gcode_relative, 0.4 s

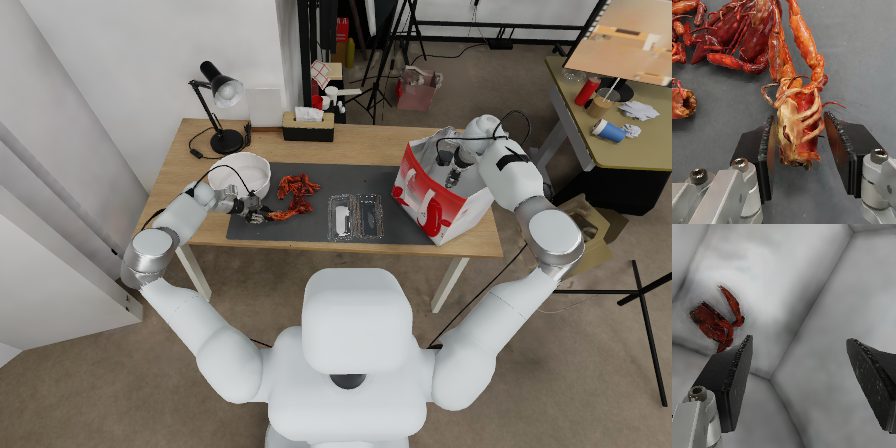R 664 -381 230, 31 -8 -95, 85 -42 32, 59. L 632 259 42, 25 -65 -72, -97 -18 -18, 30. Camera -148 37 1151, 56 -2 -83, 0 -100 2

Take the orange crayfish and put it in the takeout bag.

T1 G91 G1 X7.2 Y50.2 Z101.0 A-2.4 B-19.9 C8.7 S60.1
T2 G91 G1 X1.0 Y-67.9 Z61.7 A2.4 B1.5 C2.2 S0.0
